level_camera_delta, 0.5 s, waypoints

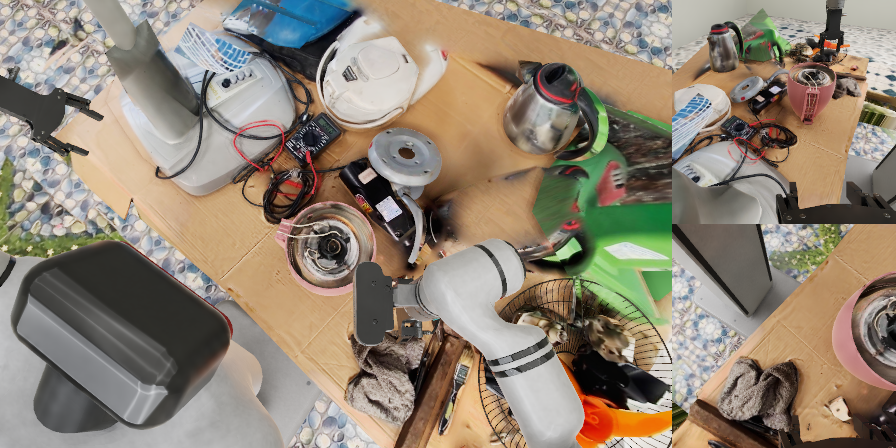R 101 759 48, -11 99 -4, -2 4 100, 64. L -403 675 326, 68 71 -18, -25 0 -97, 59. Camera 960, 0 97 25, 100 0 0

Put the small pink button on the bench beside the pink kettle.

R538515452498492502501 L500500500500500500501
